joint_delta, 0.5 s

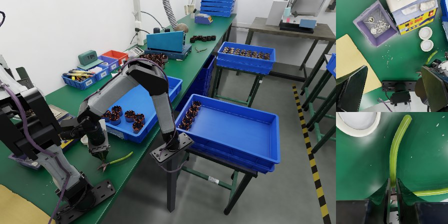R joints 66 100 63 -50 13 85, 133 80 192, 23 -4 -97, -34 -94 -4, 9. L joints 12 85 108 -86 6 10, 274 244 465, 47 -1 -88, 1 -100 2, 87. Camera -377 124 815, 59 -47 -65, -62 -79 0

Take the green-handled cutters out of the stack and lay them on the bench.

R502508486505513507491
